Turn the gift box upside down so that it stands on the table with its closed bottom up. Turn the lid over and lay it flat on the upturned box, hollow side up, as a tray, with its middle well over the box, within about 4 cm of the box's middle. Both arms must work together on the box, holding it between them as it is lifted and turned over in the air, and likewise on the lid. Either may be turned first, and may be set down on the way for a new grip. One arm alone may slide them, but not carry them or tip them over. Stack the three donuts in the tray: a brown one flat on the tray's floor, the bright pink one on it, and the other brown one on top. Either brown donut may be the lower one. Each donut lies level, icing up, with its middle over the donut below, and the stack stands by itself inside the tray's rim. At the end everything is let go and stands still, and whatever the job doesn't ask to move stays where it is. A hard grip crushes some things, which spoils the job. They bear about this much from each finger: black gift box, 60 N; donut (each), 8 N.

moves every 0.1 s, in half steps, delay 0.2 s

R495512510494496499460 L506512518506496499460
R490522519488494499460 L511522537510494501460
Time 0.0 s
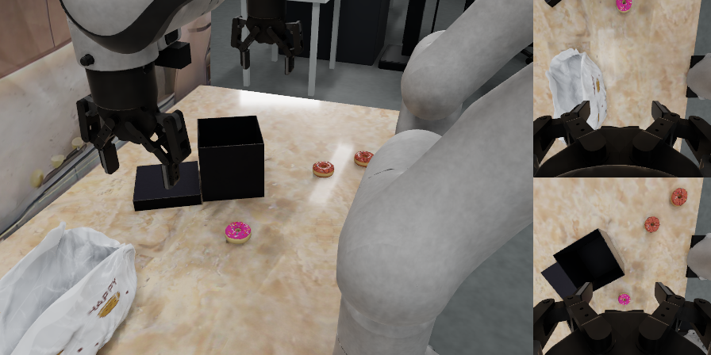C533 R500585479501600500593499464085e608499435 L459583376500600501592500461085e569499331

R483534536480492498460 L517534555518492498460
R480534542480490498460 L520536560524488498460
R487522529486492499460 L512526539518492498460
R487522529486492501460 L512528539520494496460
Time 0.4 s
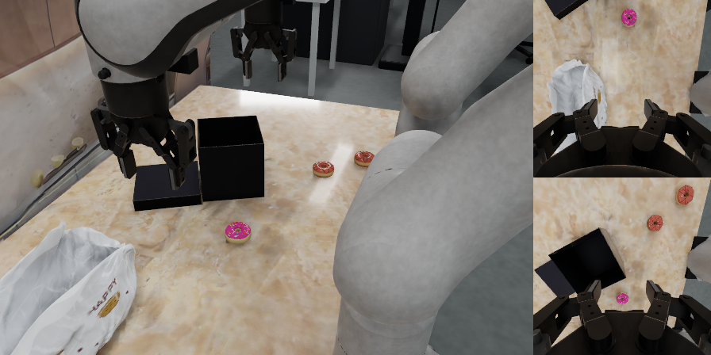C533 R499590484503600491595495469057e602496439 L461588384500599511594503466061e568499330

R489526535482490502460 L515528553526490494460
R489526539484494499467 L512526545522494496461
R485526539484494499476 L512530543520494496469
R485524535482490500486 L513526553526490494478
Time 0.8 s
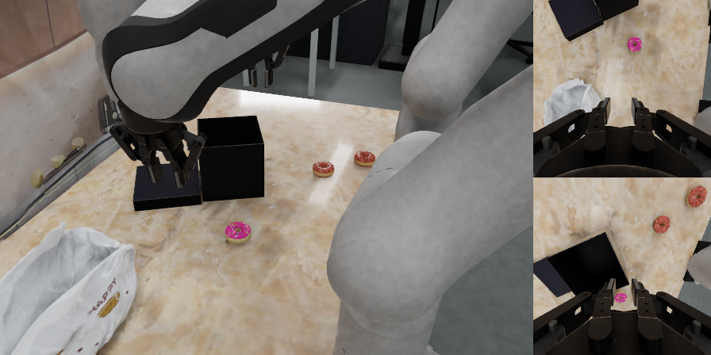C533 R497595490503598481596492475023e593493445 L464593393502597525596505473031e567499328

R491524537484492499500 L512528545522494494487
R488528541484492499500 L514532545518494494500
R485526533482492502500 L513528553520490494500
R488530541480492502500 L515534559522492494500
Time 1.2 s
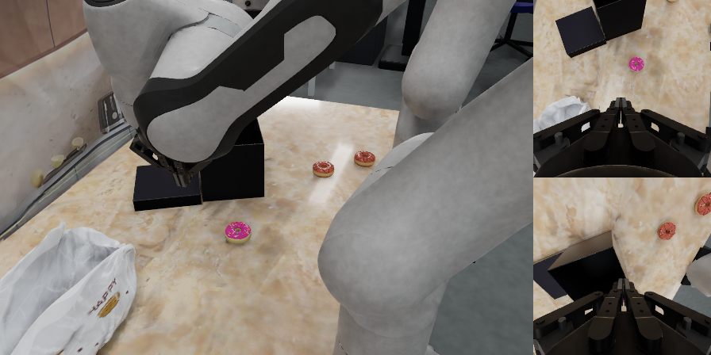C533 R495602499506595469598488482001e578491454 L467600403504592540598505479002e561497325

R484534542480490502499 L515538557518492496500
R479530532478490502499 L513532557516490497499
R479530536478492502499 L517534559514490497499
R479532534478492502499 L517538559512490497499
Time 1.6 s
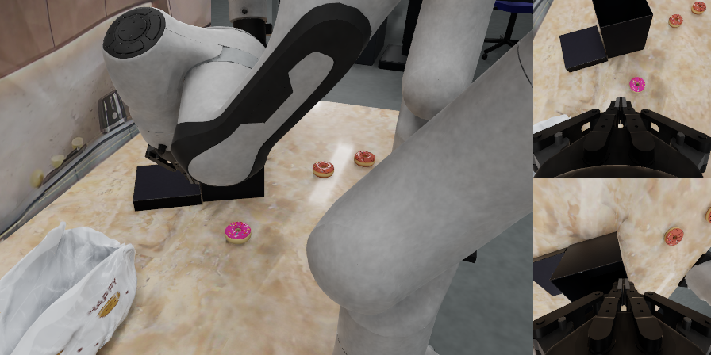C533 R492608506507590456599488490001e564493461 L470606414504585552599503487002e551495326

R478532524478492504499 L513536559510490497499e443486553
R476530520478492504499 L513536559508490499499e449488563
R473532516478492504499 L512534561504490500499
R471534513478492504499 L513536559502488502499
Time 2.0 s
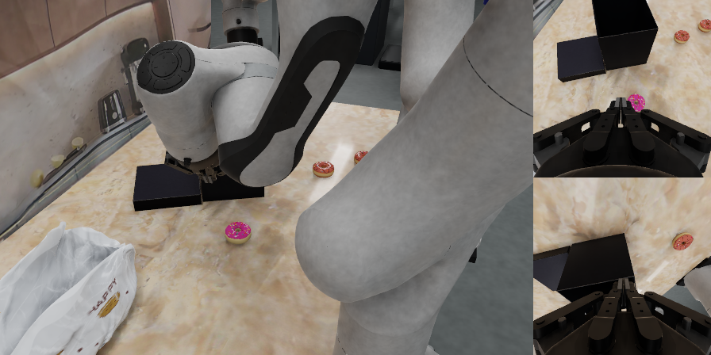C533 R488615512508582443599489498001e548500470 L474614426502581559600501494002e540492333

R468534507478492504499 L513534559500490502499
R470532507478492504499 L515536559500488502499
R470532507478492506499 L513536559500488500499
R472530507480494506499 L513532555502490502499
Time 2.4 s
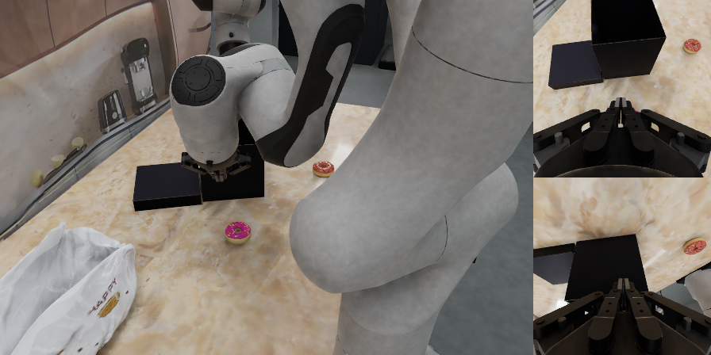C533 R483623514510572431599492505001e536509478 L478621438498580560600502502002e532491348

R480520504486498503499 L507520534500494502499
R487512507490498503499 L504514524502494500499
R489508509490496503499 L506514524504494500499
R487516509490496503499 L509520529504496500499
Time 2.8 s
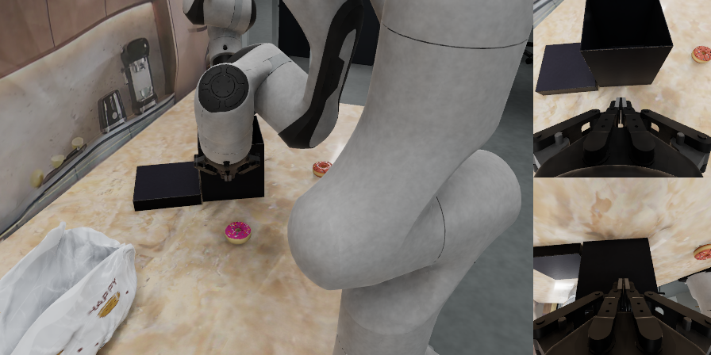C533 R478629514510564424599495509001e529518485 L480627447494580560600502508002e528493360

R489518509490498503499 L506518526
R490510505492498501499 L502510518502498500499
R492504505494498501499 L503506514504496500499
R492506505496498502499 L505508514
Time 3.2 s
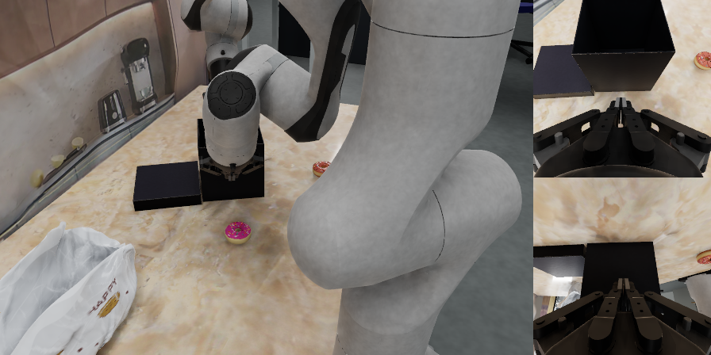C533 R476631516511559420599498512001e526524490 L481630452493579561599501511002e526495366

R494508505494500503499 L503510514
R497506506 L501510514502498500499
R495508507496500500499 L503508512
R496504502 L503504506
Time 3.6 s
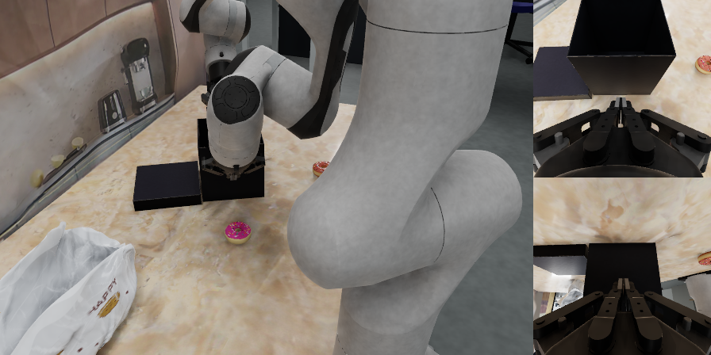C533 R475632516511556418599499513001e525527492 L482631455492578562599500512002e525495368

hold
hold
hold
hold
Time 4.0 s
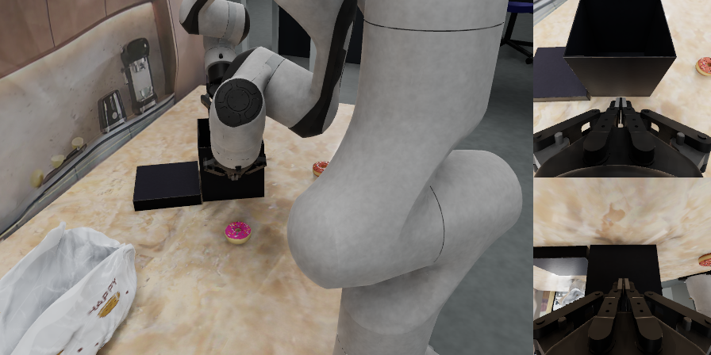C533 R475633517511555417599499513001e525528493 L483632456492577563599500513002e525496370

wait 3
R499506492 L499508510
R500512482 L497514516
R503516472 L497516528
R505514467 L495512531
R505506469 L495504531
R503502472 L496504526
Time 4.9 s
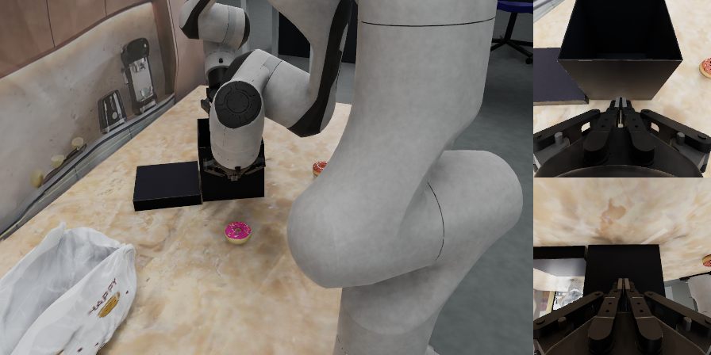C533 R475635513511555417599499513001e524528492 L482634460492577563599500513002e523498374

R504502480 L498500518
R503502488 L499500512
R501500492 L501500508
R501500492500498500499 L501500508
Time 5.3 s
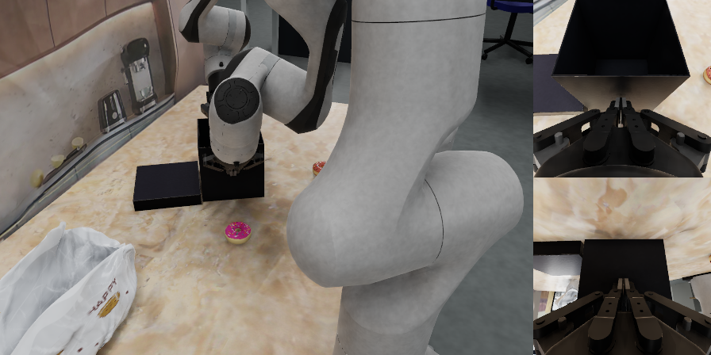C533 R475636508511555417599499513001e525525490 L481635464491577563599501513002e523499377

R501500492 L501500508
R503502490498498500499 L501498510502500498499
R503502486 L501498514
R503502484 L501496516
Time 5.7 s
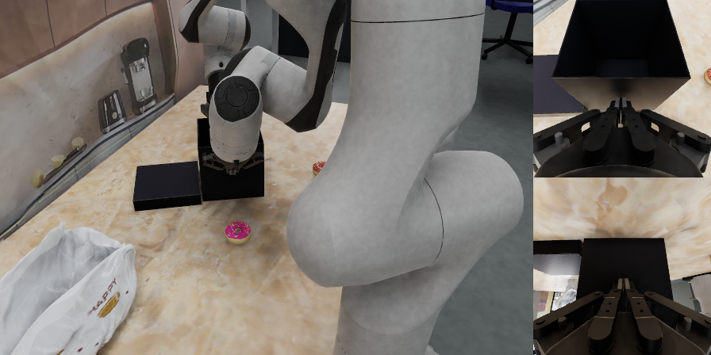C533 R475636508511555417599499513001e525524489 L481635465491577563599501513002e522499378

R503498484 L501494516
R503496484 L501490516
R503484484 L501480516
R503474484 L501468516
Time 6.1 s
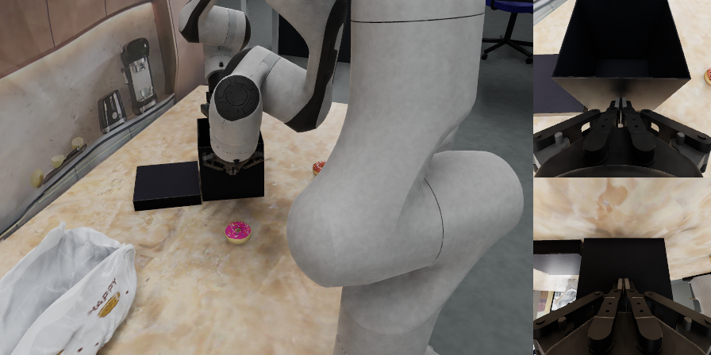C533 R475636508511555417599500513001e525524489 L481635465491578562599500514002e522499378

R505464484 L501456516
R507462483 L503452514
R507476483 L501468516
R505492484 L501484516
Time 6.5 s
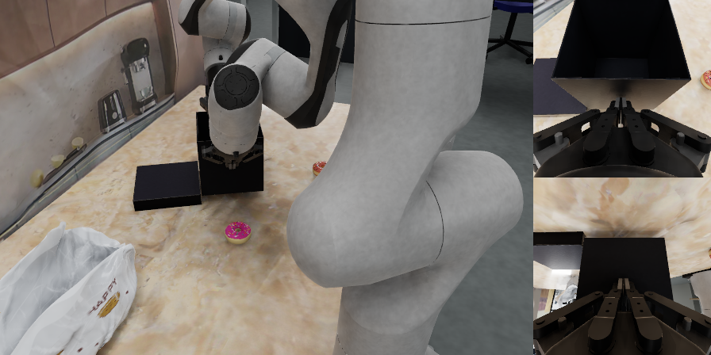C533 R475630508511555417599500513001e527522488 L481630465491578562599500514002e524498375

R505502484 L501494516
R503502486 L501492516
R503500486 L500490518
R503500486 L500490518
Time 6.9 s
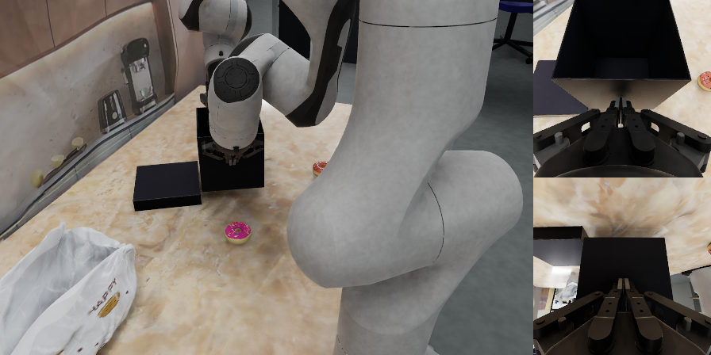C533 R476628507511555417599500513001e528520487 L481628465491578562599500514002e525497373

R503500486 L500490518
R503500486 L500490518
R503488486497498492499 L499478516510502495499
R503478486497500488499 L497466516513502491499
R501472484496500480499 L497462514522504482499
R503476484498500474499 L497468514526502478499
R502482482495500470499 L495476512530502473499
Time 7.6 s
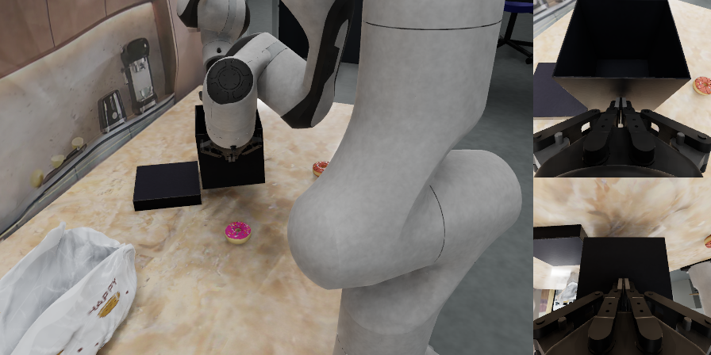C533 R475626508513555417599494512001e527521487 L481625465495575566599495514002e525496370

R501486484491502469499 L493476515528500473499
R503490486487504467499 L495476516530500471499
R503490486487504467499 L495480516530498471499
R501490484487506467499 L495486514528496471499
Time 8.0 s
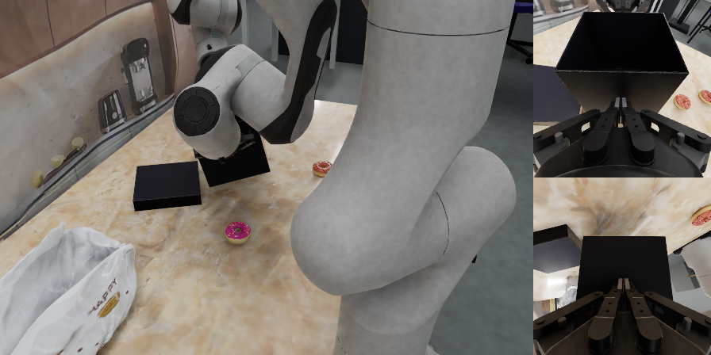C533 R475622507521551416597477510001e525523488 L480623465506563577597477512002e523495366

R499490484487506467499 L495490514526496472499
R501492486487508467499 L495490516526494472499
R503496486487508467499 L495490516525494470499
R503496484487510467499 L497492514523492468499
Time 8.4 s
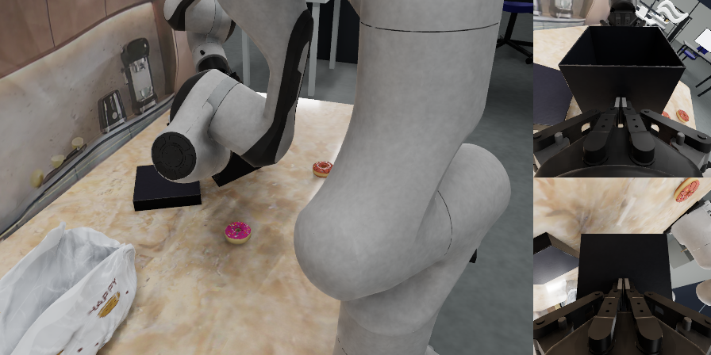C533 R476621507528537411587452507001e521532492 L479621465515544589588453508002e518496367

R503496486487510465499 L499494516521492468499
R503498486487512465499 L501494516519490468499
R503498486489510467499 L504496518517490468499
R503498486489512467499 L503496516517490466499
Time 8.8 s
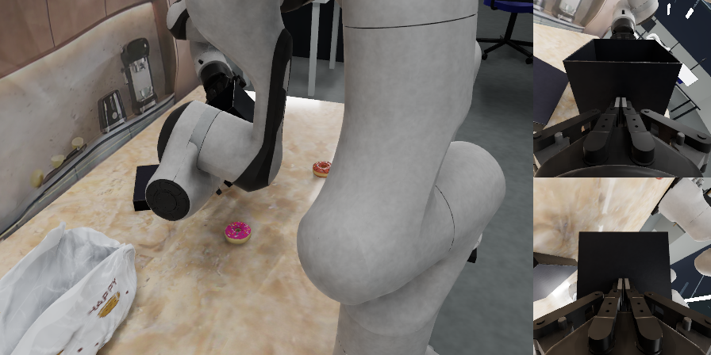C533 R477621507527524407573432504001e520540496 L479621465517526595574433505002e512500371

R503498486491512465499 L505498516515490467499
R505500486491512465499 L505498516513490467499
R507500487491512465499 L508498517511490465499
R505498486493512465499 L510496517511490465499
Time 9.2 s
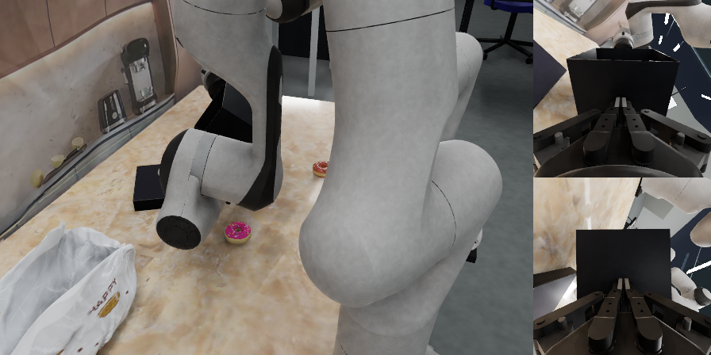C533 R478622507523512403554416502001e520545499 L479622465514512598555416503002e506503376

R507500485493512465499 L509498515509490465499
R507500485495510466499 L511498515507490465499
R507500485495512466499 L511496515505490465499
R507500485495512464499 L514496517505492463499
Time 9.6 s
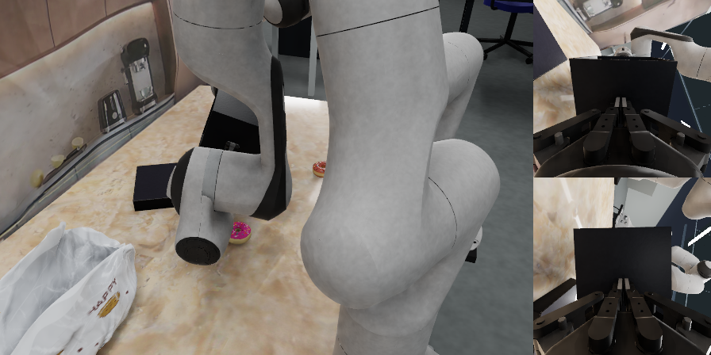C533 R480623507515504401530405501001e520547501 L480623466507503600531405501002e503506379

R507500485497510464499 L513498515503494464499
R509498483497508464499 L511498513503496464499
R509498483499508464499 L509496513503498464499
R511498483499508464499 L509496513503502464499
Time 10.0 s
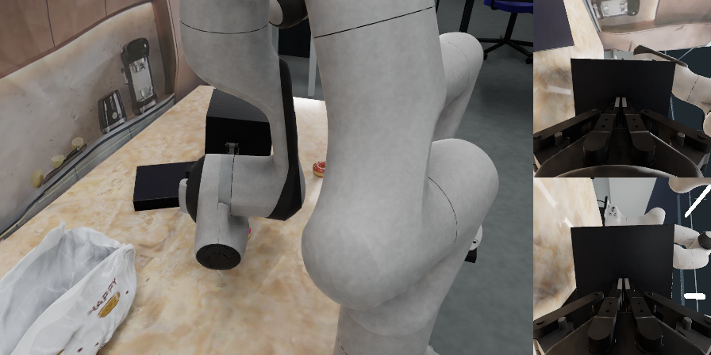C533 R482624507507500400504400501001e521547501 L482623466501501600505400501002e503507379

R511500485499508464499 L507498513501502464499
R511500485499504464499 L509498513501504464499
R513500485499502464499 L511498513501504462499
R513498483499502464499 L513498513501502462499
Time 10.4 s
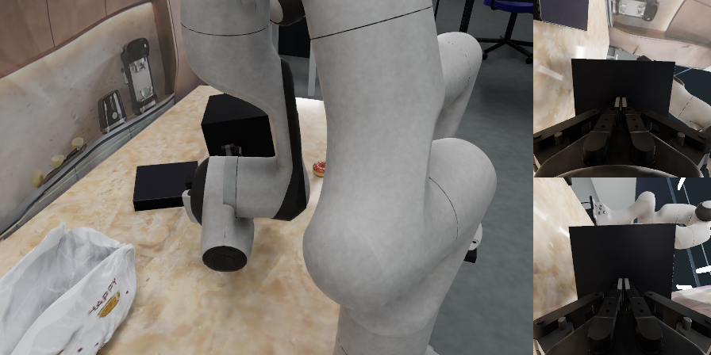C533 R484624506501499400480402501001e521545501 L484624466500500600481402501002e502507379

R513498483499502464499 L513498513501502464499
R513498485499504464499 L513496515499500464499
R511498485499504462499 L513496515499500462499
R511498485501506464499 L513496513497498462499
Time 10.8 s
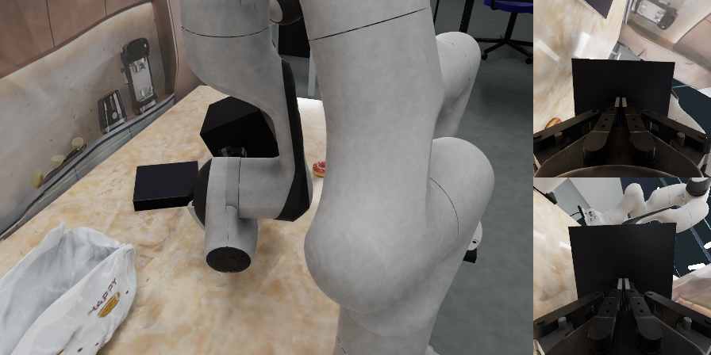C533 R488625506497500400451413501001e520543499 L486624466501501600452412501002e502507379

R513498485503506464499 L515496513497498464499
R513496485505506463499 L515494513495496464499
R513496485505508465499 L515492513493498465499
R511498485505508465499 L517492511491498465499
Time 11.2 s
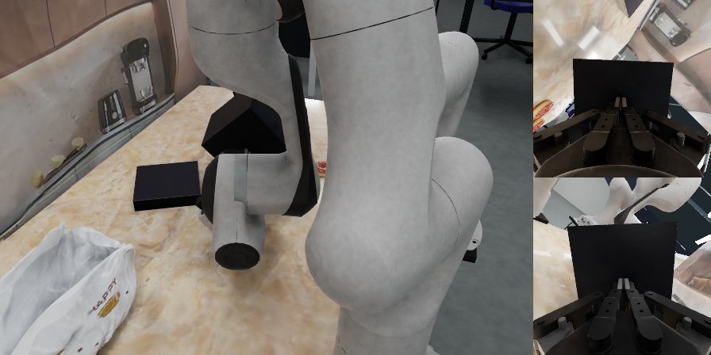C533 R490625506493504400429430502001e520540497 L488625466499504600430429502002e504506378

R511500485507508465499 L517492511493498465499
R509504485509506465499 L519494512491496467499
R509504485509506465499 L515496513489498467499
R511506487509506465499 L515496513489498465499
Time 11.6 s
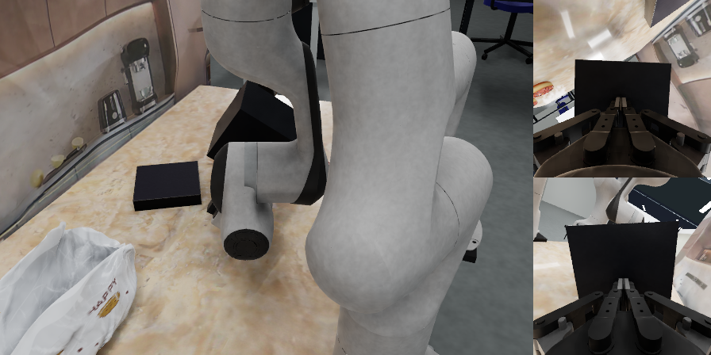C533 R493625506489511401413451504001e520536493 L491626466498512599413450504002e508503375

R513510487511506467499 L517496513491500465499
R511512485511504465499 L515502513489500467499
R509512485511502465499 L511504513487500467499
R509522487511500467499 L511512513487502467499
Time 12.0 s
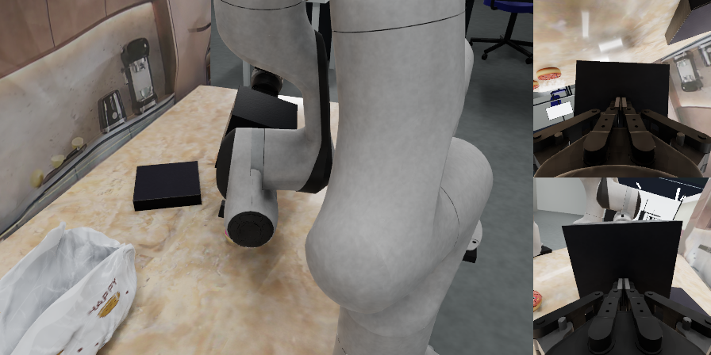C533 R495627507488521403404471506001e519532489 L493627465499520598404471505002e511500373

R511530487513500467499 L513522513485502467499
R507532485510500479499 L509528513488502479499
R503530488507500493499 L505524514493502493499
R503524490504500498499 L505516514e477512510
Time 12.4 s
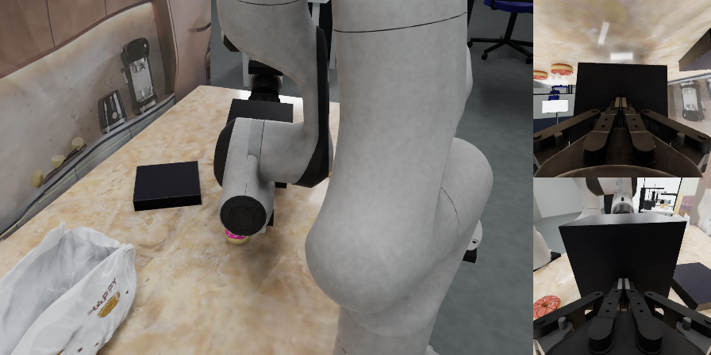C533 R497631507493533406400496506001e517530484 L494632465504532595400496506002e512500373

R503520490 L503510514500502498499e480510506
R499512488502500498499 L501504512
R499512488 L501502512
R501512488 L505504514
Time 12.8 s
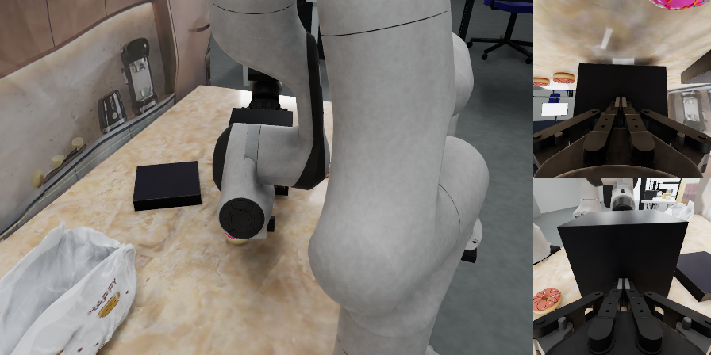C533 R498636507494538408400500506001e515531483 L495637465505536593400499506002e508502376

R501514488 L503508512502502498499
R499510490 L501502512
R499506490 L501498514
R499506490 L503498514
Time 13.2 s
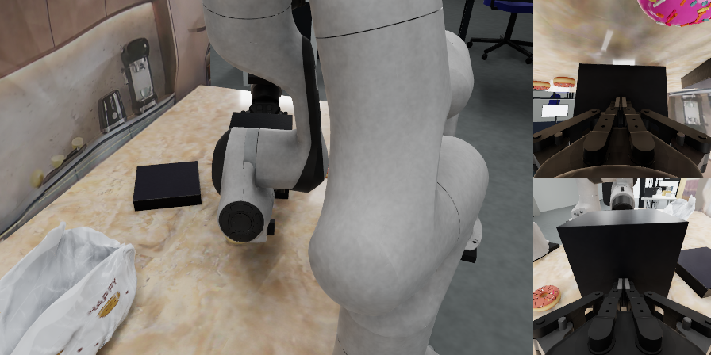C533 R498639507494539408400501507001e515532483 L495640465506537593400500506002e506504377

R499504488 L503498512
R499502488 L505496512
R499500486 L505496510
R501500486 L505496510
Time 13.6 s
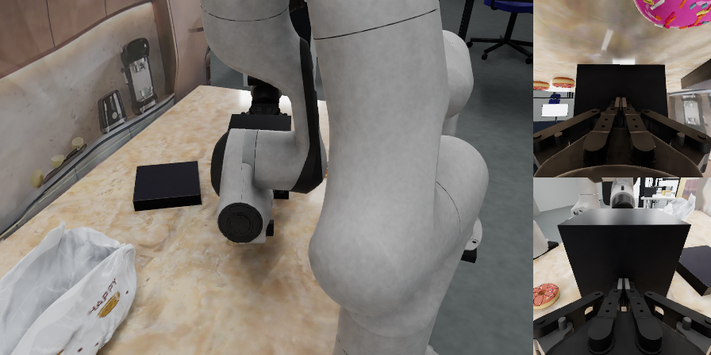C533 R498640507494539408400500507001e514533483 L495640465506537593400500506002e506504377

R501500486 L505496510
R501500486 L505496510
R501500486 L505496510
R501500486 L505496510
R499500494 L504496504
R500500500 L504496498
R501500512 L503496486
R504500524 L502496476
R503498538502496504499 L497496462498500500499
R502500542503494508499 L496496460
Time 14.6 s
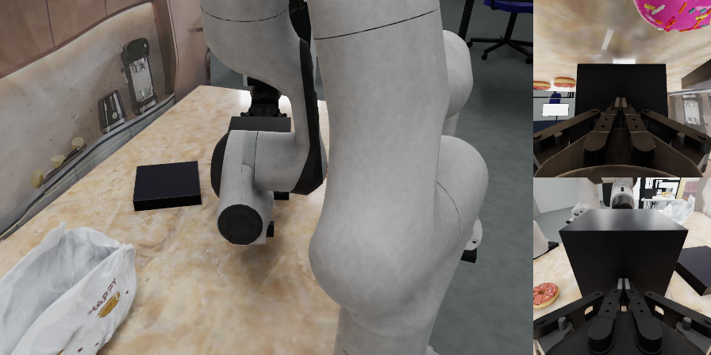C533 R497640508494538408400500507001e514534485 L495640464506536593400500506002e506504377

R487500537508488517499 L489496463494500499499
R477500530512484527499 L479496466492498497499
R465498515515482529499 L472494476490496497499
R462496503512484527499 L472494484490498497499
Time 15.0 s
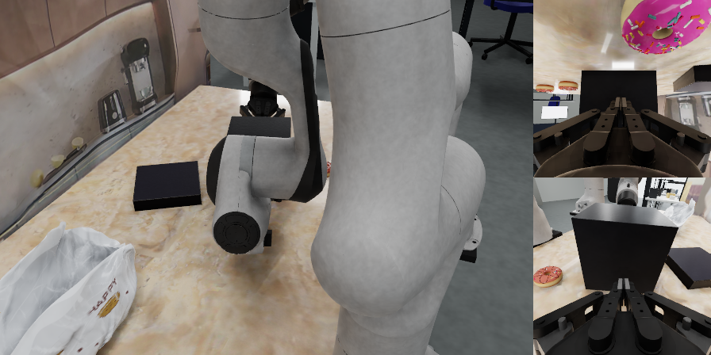C533 R496640516495541409401489501001e516536488 L492640456505540592400500505002e507502373

R461500495512482527499 L471498491490498497499
R461500493515482529499 L465498495490498499499
R457498490515480529499 L466496497490498499499
R457496488514480527499 L468496499490498497499
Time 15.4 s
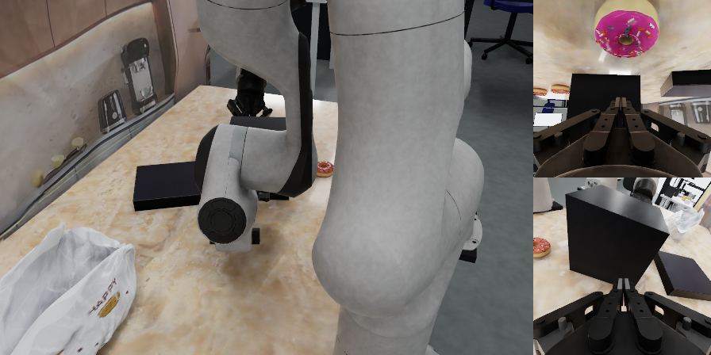C533 R488640517496548412405471488001e516534487 L486640453503546589400501502002e509500371

R457500488512480525499 L464496499490496497499
R457500488512480527499 L462498499490496499499
R455498488512478527499 L462496501490496499499
R453496486512478525499 L462496501490496497499
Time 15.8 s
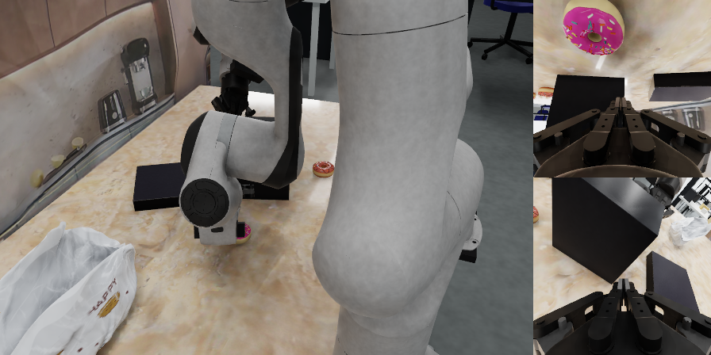C533 R478639515498556417416454471001e516531482 L478639453500552585400502499002e510500370

R450496484512476523499 L462498501490498499499
R451498486512476523499 L460498502490498499499
R453498488512476523499 L460500502490496497499
R455498490512474523499 L460500502488496497499
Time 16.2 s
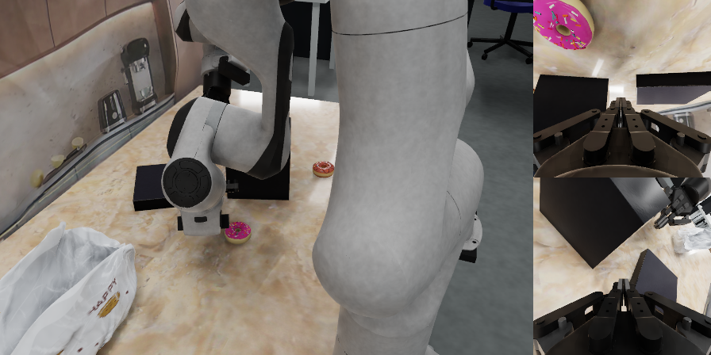C533 R466638511501563422436441451001e515528478 L469639453498559581400502496002e509500370

R455498488512474523499 L462500501488496499499
R453498488512474523499 L460500502490496499499
R455500488512472521499 L464500503490496499499
R457500490510472519499 L464502501490496499499
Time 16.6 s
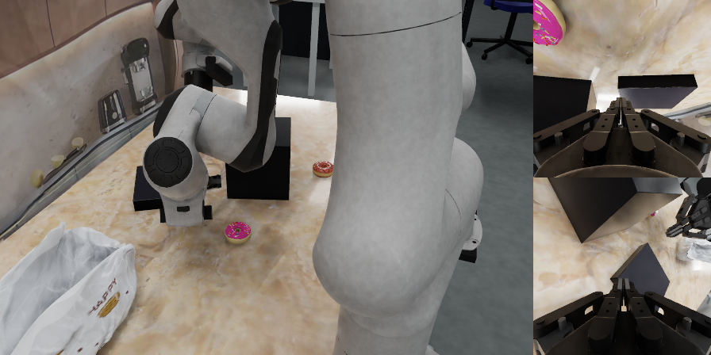C533 R457638509503569428455436438001e514528475 L461638453495565576400502492002e508501371

R457502492510472519499 L464502501490496499499
R457506494510470519499 L466504501490496499499
R461510493510470517499 L470508501490496499499
R465512493507474515499 L476508502490496499499
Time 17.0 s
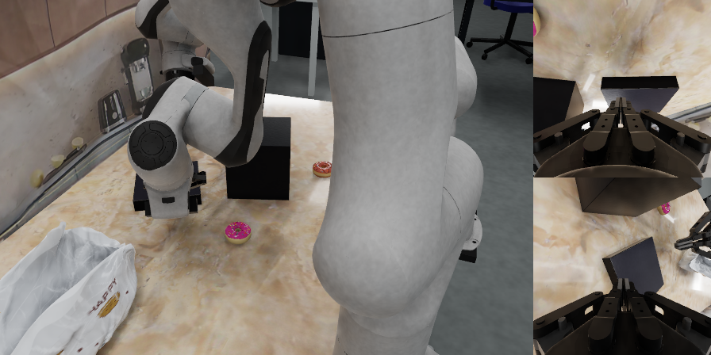C533 R446638506506575434483436425001e512529473 L452638453492571570401501488002e506502372

R478510498507482511499 L484508501492496499499
R490514503505488508499 L488510503
R494516503505490506499 L494514501
R494518501502492504499 L494518501498500500499
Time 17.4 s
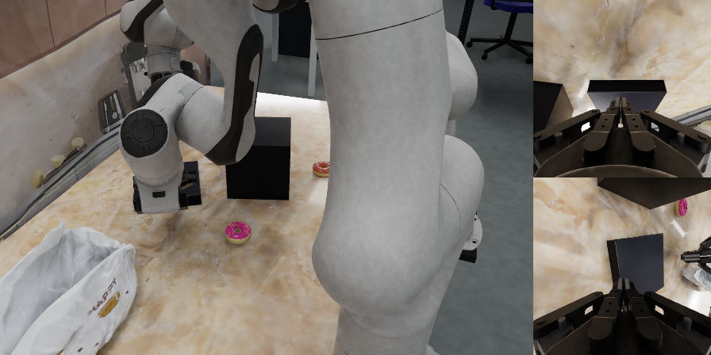C533 R439640505508579439502439421001e510531472 L447640453490575566401500485002e504504374

R492516501502492504499 L494514501498498500499
R494512501502492504499 L496510502
R494514503504492504499 L496512502496498500499
R496514500502492504499 L496512500
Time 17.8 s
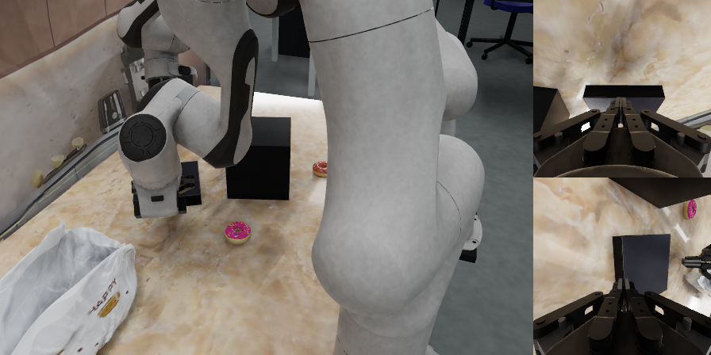C533 R438643504509580441509440421001e509533472 L446643453490576564401500484002e502506376

R496508500 L496506502
L500502500
R500500504
hold
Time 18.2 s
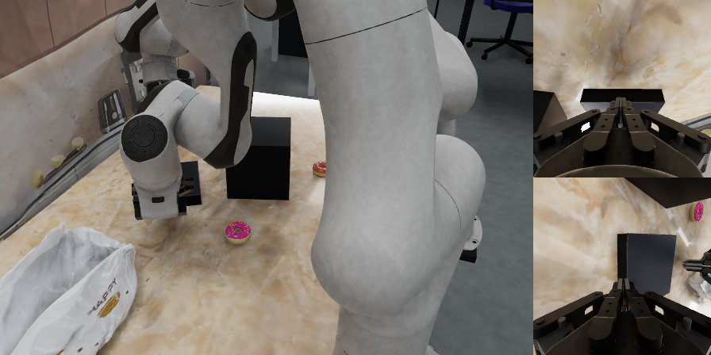C533 R437645504510581442513441420001e508534472 L446645453489577563401500483002e501507377

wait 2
R502510500 L500508502
R502520498 L500518504
R500530496 L499530506
R499534494 L497536508
